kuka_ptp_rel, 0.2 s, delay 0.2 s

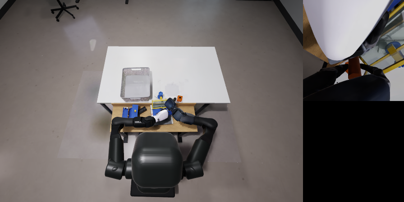R joints -61 -44 61 -27 -55 23 61, 456 -150 148, 26 -24 -93, 67 74 0, 21, tips -17 97 165, -19 137 178, -22 93 113, -40 97 114, -58 100 109. L joints -60 20 -74 -14 82 -2 -32, 411 -93 100, 74 1 -67, 3 -100 3, 21, tips -11 111 155, -12 158 164, 3 107 105, 22 112 108, 41 115 108. Camera 80 18 1116, 40 -1 -92, 0 -100 1

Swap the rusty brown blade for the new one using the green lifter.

R: PTP_REL {A1 0.40, A2 -1.32, A3 -0.82, A4 0.37, A5 2.38, A6 -3.21, A7 -3.03}
R: GRIP(0.0)
L: GRIP(0.0)
